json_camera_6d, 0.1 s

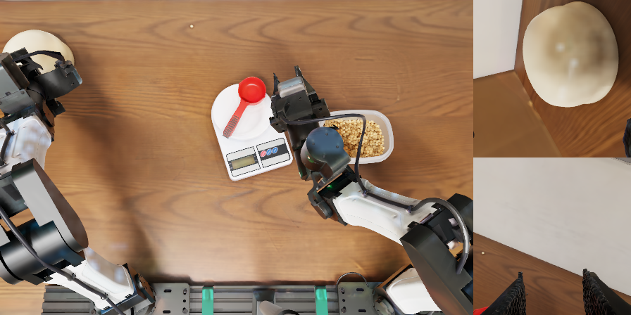R 96 -151 738, -22 -93 29, 91 -30 -29, 40. L -439 -170 842, -37 -50 78, 28 74 61, 97. Camera 883, -1 -31 -95
{"right": {"position": [0.096, -0.151, 0.738], "rotation": [-0.355, -0.198, -0.914, 0.908, -0.304, -0.288], "gripper": 0.040}, "left": {"position": [-0.439, -0.170, 0.842], "rotation": [0.884, -0.446, 0.140, 0.279, 0.744, 0.607], "gripper": 0.097}}

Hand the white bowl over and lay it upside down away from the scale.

{"done": true}
